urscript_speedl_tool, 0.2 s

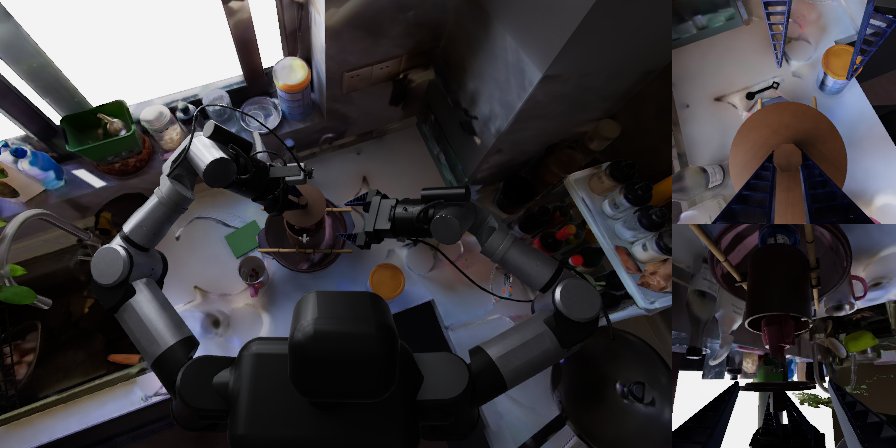R 35 962 360, -76 62 20, -25 1 -97, 81. L -68 939 396, 64 77 1, 0 1 -100, 22. Camera 1263, 1 94 34, 100 -2 0

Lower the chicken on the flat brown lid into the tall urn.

speedl(in_tool([0.000, 0.000, 0.000, 0.00, 0.00, 0.00]), a=5) # right
rq_move(54) # right
speedl(in_tool([-0.067, 0.000, 0.081, 0.00, 0.00, 0.00]), a=5) # left
rq_move(255) # left
